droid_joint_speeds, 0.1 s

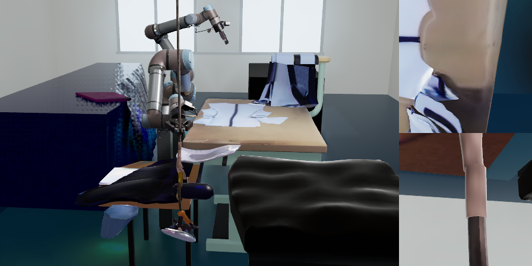R joints 4 -35 82 -210 -82 -2, 235 -1186 156, 20 -94 -29, 98 21 0, 12. L joints 71 -126 111 -103 -81 -16, 379 363 440, 49 0 -87, 0 100 0, 88. Camera 528 -3149 701, -10 96 -27, 99 10 0

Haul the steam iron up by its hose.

[0.03, 0.18, -0.49, 0.31, -0.03, 0.01, 1.00, 0.00, 0.00, 0.00, 0.00, 0.00, 0.00, 0.00]
